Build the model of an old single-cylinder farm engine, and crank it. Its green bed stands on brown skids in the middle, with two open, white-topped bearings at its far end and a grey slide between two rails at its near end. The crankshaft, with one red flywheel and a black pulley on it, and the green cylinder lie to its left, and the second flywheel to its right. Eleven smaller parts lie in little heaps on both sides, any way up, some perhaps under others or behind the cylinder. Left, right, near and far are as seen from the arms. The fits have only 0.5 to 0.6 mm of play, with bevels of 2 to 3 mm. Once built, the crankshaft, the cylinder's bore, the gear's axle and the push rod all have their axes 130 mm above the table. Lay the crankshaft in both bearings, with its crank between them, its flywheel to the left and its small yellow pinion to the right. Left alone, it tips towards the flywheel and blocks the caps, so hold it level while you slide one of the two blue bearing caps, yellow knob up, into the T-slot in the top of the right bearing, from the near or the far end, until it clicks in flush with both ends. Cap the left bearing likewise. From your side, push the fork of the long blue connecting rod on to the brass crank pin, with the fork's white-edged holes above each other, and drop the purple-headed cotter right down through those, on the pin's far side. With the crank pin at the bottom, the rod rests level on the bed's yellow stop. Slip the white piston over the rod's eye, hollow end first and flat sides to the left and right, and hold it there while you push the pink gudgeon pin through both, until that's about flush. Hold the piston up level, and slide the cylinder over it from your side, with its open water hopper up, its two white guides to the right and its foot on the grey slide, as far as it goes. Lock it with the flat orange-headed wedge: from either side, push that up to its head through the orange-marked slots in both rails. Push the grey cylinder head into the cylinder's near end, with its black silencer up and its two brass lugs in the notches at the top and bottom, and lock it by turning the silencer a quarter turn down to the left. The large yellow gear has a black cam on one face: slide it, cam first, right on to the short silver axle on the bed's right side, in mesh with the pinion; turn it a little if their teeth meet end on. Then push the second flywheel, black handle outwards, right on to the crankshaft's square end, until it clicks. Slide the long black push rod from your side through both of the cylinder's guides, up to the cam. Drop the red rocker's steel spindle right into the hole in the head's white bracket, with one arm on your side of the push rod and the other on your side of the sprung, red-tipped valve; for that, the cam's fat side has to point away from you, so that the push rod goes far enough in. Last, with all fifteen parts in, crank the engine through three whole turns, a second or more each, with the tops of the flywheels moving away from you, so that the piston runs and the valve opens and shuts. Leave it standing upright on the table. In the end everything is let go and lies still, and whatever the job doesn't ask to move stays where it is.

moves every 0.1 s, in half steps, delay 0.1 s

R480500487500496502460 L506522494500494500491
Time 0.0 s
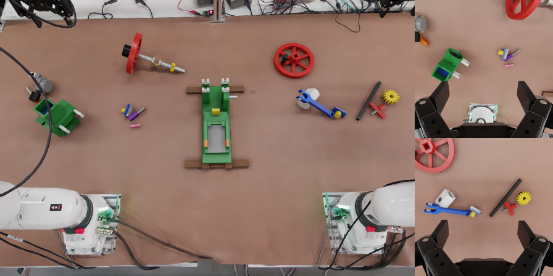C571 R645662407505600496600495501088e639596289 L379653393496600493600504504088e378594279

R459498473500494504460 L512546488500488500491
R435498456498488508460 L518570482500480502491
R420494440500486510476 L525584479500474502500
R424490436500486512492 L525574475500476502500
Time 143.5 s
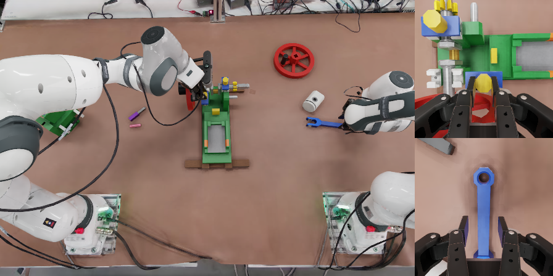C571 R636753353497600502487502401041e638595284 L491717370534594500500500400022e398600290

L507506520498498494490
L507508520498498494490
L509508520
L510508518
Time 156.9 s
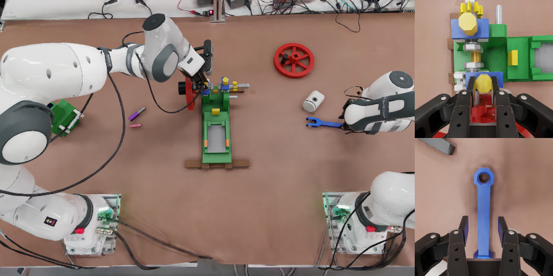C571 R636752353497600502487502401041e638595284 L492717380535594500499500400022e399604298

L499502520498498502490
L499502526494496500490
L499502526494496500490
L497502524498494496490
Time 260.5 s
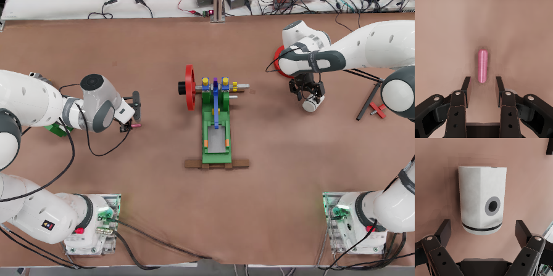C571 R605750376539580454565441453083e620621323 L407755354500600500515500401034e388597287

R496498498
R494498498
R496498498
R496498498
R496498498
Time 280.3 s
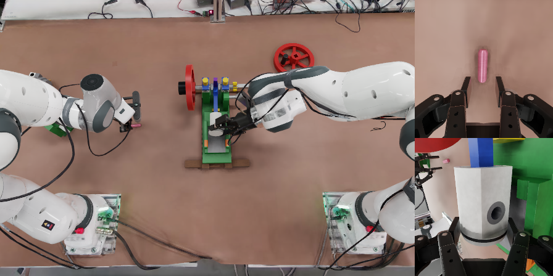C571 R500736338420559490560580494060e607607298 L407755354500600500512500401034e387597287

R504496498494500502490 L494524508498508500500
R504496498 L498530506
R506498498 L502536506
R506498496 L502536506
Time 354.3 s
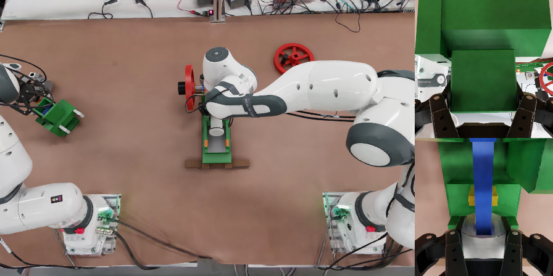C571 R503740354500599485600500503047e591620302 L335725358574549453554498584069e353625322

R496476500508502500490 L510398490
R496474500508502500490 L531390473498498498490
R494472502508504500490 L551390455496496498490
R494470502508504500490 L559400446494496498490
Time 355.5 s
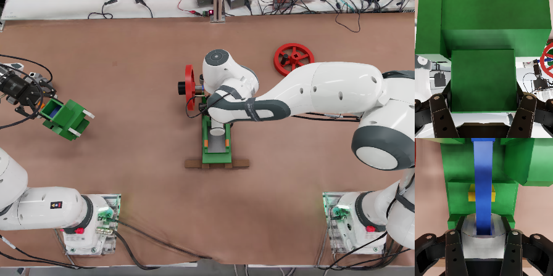C571 R503738353501600490600500504047e592618300 L360706345577548458550496587069e364603300

R494470504506504502490 L559444458496498504490
R494468504508504502490 L563444460496496506490
R494468504508504502490 L573442462496496506490
R494470504508504500490 L559446470498496504490
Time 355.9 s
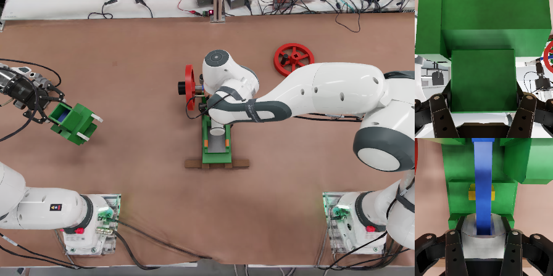C571 R503737353501600492600500504047e592617299 L369704340577548459548497587069e366599292

R494468504506504500490 L565442474498496504490
R494468504506504500490 L571442478498494502490
R494468504508502500490 L583438480498492502490
R494470504506502500490 L568442488498492502490
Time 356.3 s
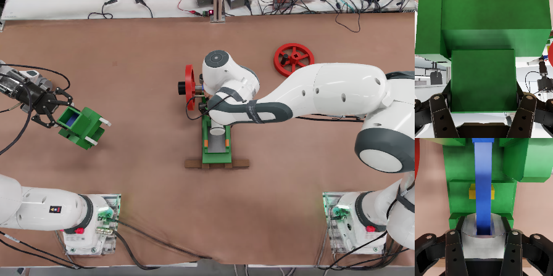C571 R503736354501600493600499504047e592617298 L379702336577548459548498588069e368595282

R494468504508504502490 L572440492500490500490
R494468504508504502490 L576438496500488500490
R494468506508504502490 L586434496500486500490
R494470506506502502490 L570438500500488500490
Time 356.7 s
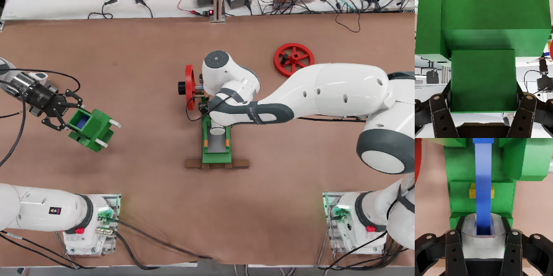C571 R503735354501600495600499504047e592616298 L390700333579548461545499589069e368593272

R494472506506502500490 L574436500500488500490
R492474506506502500490 L576434502500488500490
R492476506506504500490 L586432502500486500490
R492476506 L570436504500488500490
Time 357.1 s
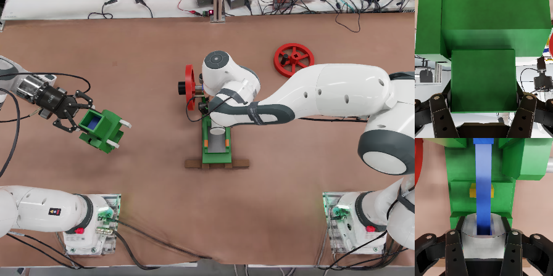C571 R503735354501600495600499504047e593616297 L403697331580548464541499591069e368592263

R492474504 L572436506502488500490
R492474506 L576434508502488500490
R492476506 L588430510502486500490
R492476504 L570434510500488500490
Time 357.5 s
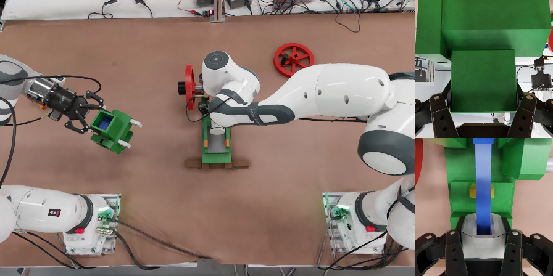C571 R503735354501600495600499504047e593616297 L413695330581549467538499593069e369592256

R492476504 L574432508500488498490
R492476506 L578432510502488498490
R492476506 L590428512502486498490
R492476504 L572432512502488498490
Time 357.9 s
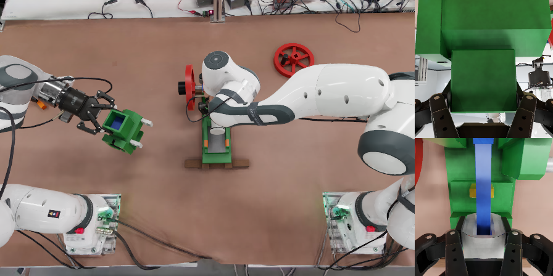C571 R503735354501600495600499504047e593616297 L424693329582549471534500594069e369592250

R492476506 L576430510502490498490
R492476506 L580430512502488498490
R492476504 L592428514502486496490
R492476506 L576430514502490496490
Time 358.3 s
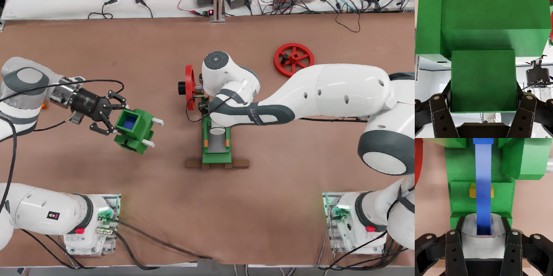C571 R503735354501600495600499504047e593616297 L435691329583550474530500595069e369593245

R492476506 L580430510502490496490
R492476504 L584428510502488496490
R492476504 L598426511502486496490
R492476504 L580428508502490496490
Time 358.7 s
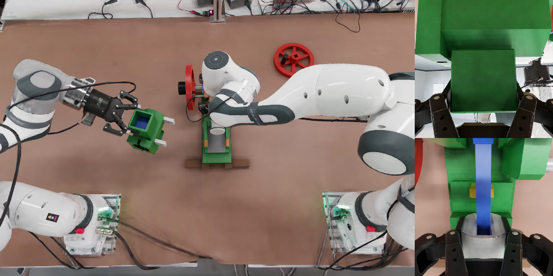C571 R503735354501600495600499504047e593615297 L448689328583551478525500597069e369594242

R492476504 L584430502502490494490
R492476506 L588430502502488494490
R494476504 L602430501502486492490
R494482502 L586430502502490492490
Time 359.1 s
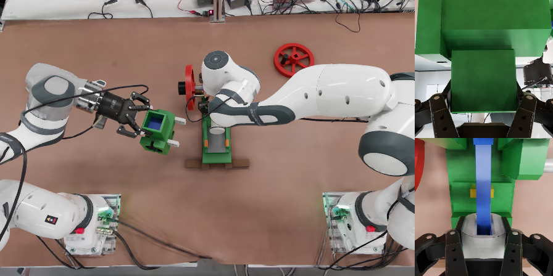C571 R503733354501600497600499503047e593615297 L457689327584551482521500598069e370594240

R496488502 L588432494502490492490
R496492500 L592434492502490492490
R496494500 L604436489502488492490
R496494500 L588434490502490492490
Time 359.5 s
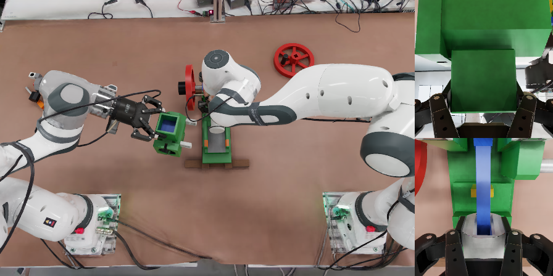C571 R503732354501600497600499503047e593615296 L469690324584552487515500599069e370594239

R496494500 L591438482500490490490
R496494500 L593442478500490490490
R496494500 L603446471502488490490
R496496500 L591444474502492490490e509506478
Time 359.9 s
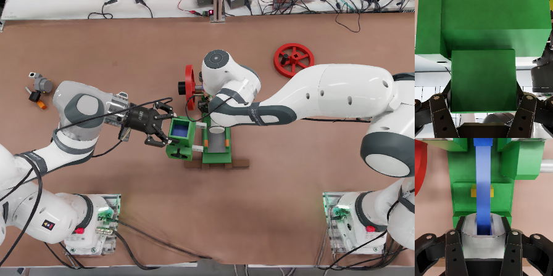C571 R503732354501600497600500502047e593614296 L478692319584553492510499600069e371595238

R496496500 L591450468500492488490
R496498500 L593456464500492488490
L601464461500490488490
L591460466500496488490
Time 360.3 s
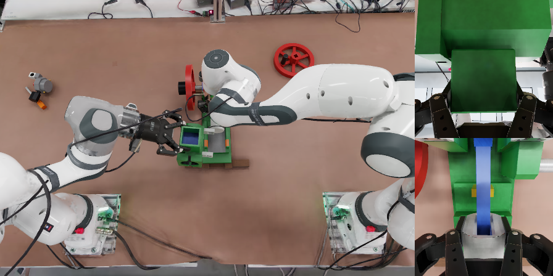C571 R502732354500600498600500502047e593614296 L484694314584553497504500600069e372595237

L593468460500498486490
L597476461500498486490
L597482461502498486490
L601494453500498488490
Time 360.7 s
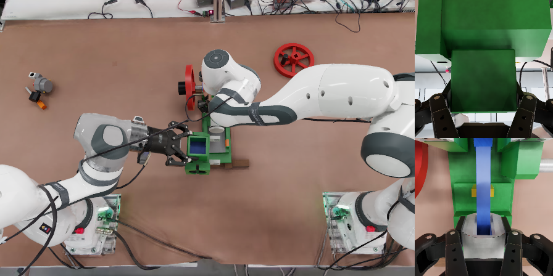C571 R502732354500600498600500502047e593614296 L490700306584554502499499600069e374595237

L607498451500500486490
L607498467498500486490
L606498483498500486490
L600486513498500484490
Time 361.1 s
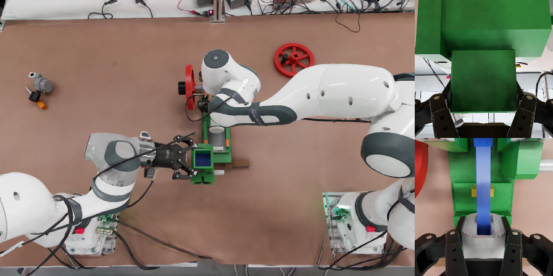C571 R502731354501600498600499502047e593614296 L493708300584555504497498600069e378594240

L593474538498502484490
L587458544498502482490
L585452550498502482490
L583448546499502480490
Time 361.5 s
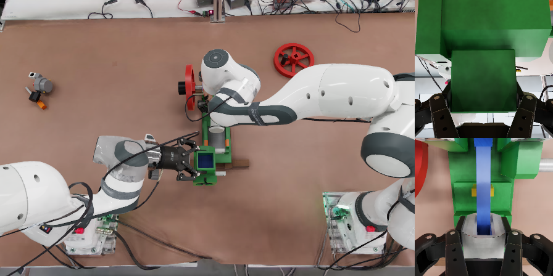C571 R502731354501600497600499502047e593614296 L494714303583556504496498600069e384593247

L583444538499504480490
L581444536499504480490
L581442534499506480490
L579442536501506480490
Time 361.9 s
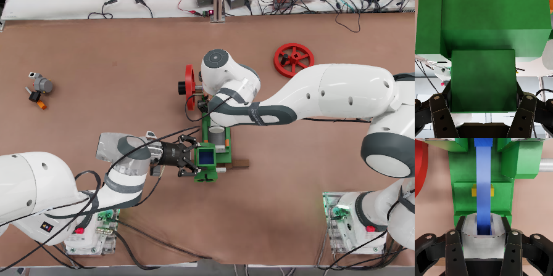C571 R502731354501600498600499502047e593614296 L495715306583556505495499600069e386592250

L579444536501506480490
L579444538501506480490
L577446540501506480490
L575446538501506480490
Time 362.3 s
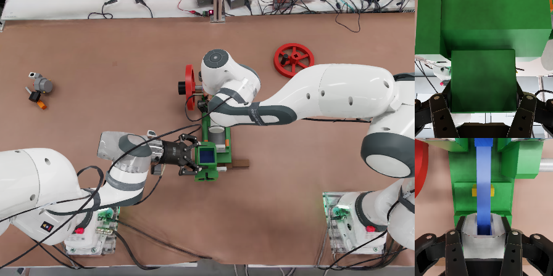C571 R502731354501600498600499502047e593614296 L495715306583556505495499600069e386592251

L573446538500506482490
L571446538502506482490
L571446538502506482490
L571446538502506482490
L571446538502506482490
L571446538502506482490
L571446538502506482490
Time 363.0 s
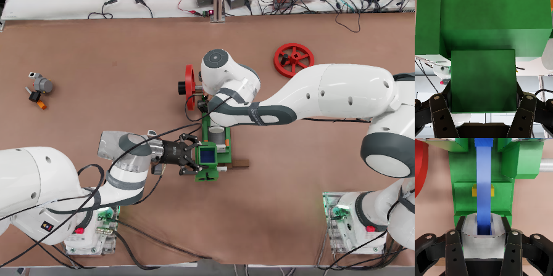C571 R502731354501600497600499502047e593614296 L496715307584554503496500600069e387592253

L567448536502504484490
L559450534502502486490
L549454529504502490490
L543456527506502490490
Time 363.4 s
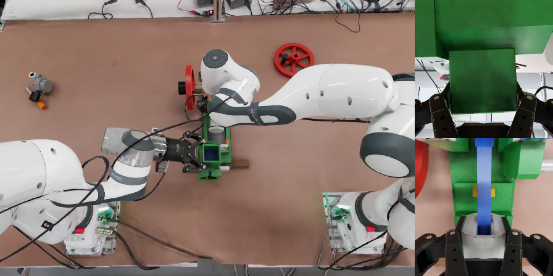C571 R502732354501600497600499502047e593615296 L499714308585552502497501600069e388592255

L539456525506502490490
L539456525506502492490
L539456525506502492490
L539456525506502492490
L539456525506502492490
L539456525506502492490
L537458525506502490490
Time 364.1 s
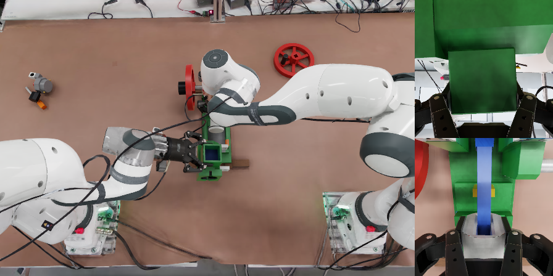C571 R502732354501600497600499502047e593615296 L500713308585552502497501600069e389592256

L533458525506500492490
L531458525506500492490
L529460523506500492490
L529460523506500492490
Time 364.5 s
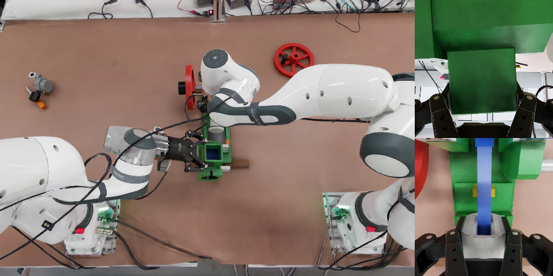C571 R502732354501600498600499502047e593615296 L501713308586552501498501600069e389592257

L529460523506500492490
L529460523506500492490
L529460523506500492490
L529460523506500492490
L527460523506500492490
L523462521506500492490
L517466520506500494490
L514474514
